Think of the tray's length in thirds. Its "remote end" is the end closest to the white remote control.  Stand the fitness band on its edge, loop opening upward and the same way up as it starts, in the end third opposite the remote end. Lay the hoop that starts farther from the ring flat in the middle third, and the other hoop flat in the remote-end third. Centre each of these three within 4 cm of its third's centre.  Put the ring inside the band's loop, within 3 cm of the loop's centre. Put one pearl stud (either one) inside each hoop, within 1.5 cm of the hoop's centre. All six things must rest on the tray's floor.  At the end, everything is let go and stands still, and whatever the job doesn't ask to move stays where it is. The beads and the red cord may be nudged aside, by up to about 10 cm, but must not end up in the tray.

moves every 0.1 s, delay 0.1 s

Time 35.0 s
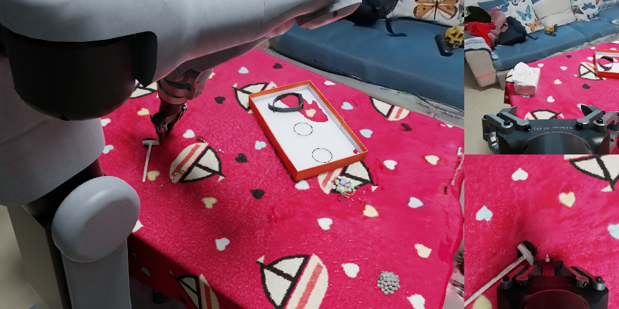C547 R456692443475593526566497575013e528566386 L415635481569557544552504415102e314589370

R501501500500500500490
R501501501500500500495
R501501501500500500495
R501500501500500500495
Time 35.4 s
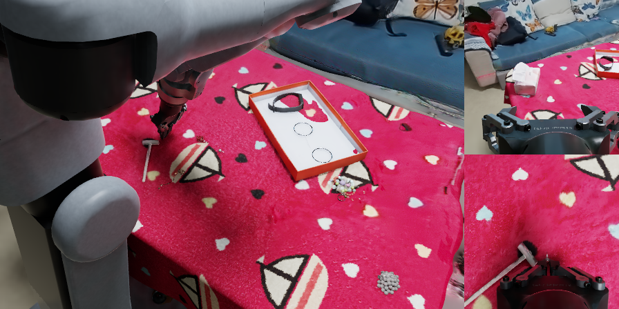C547 R456692443475593526566497575006e528566386 L415635481569557544552504415102e314589370

R505487501
R509473501
R518470502500501500495
R525475502500503500495
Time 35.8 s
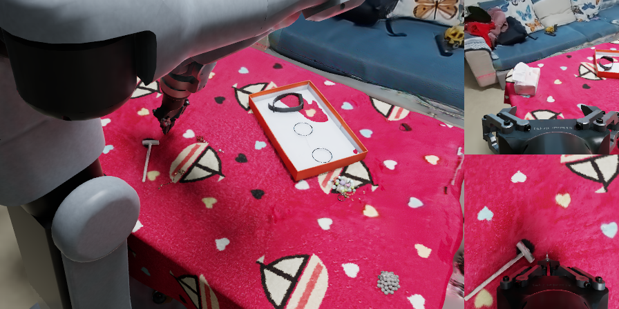C547 R459687443475593526566497575006e531562384 L415635481569557544552504415102e314589370

R532482502500505500495
R533485503500506500495
R534488503500506500495
R535490503500506500495e509480489
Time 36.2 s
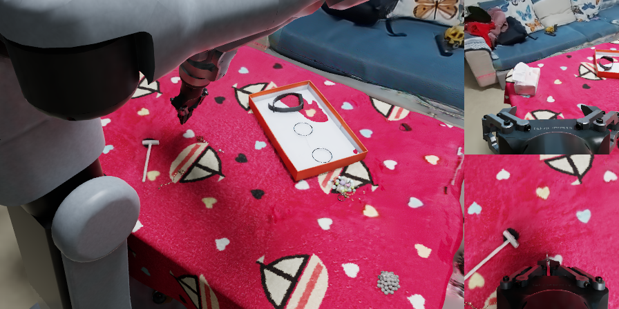C547 R471680444477594527571497571006e536555379 L415635481569557544552504415102e314589370

R536492503500507500495e508480490
R539495502500506500495
R539496502500506500495
R540497503500507499495
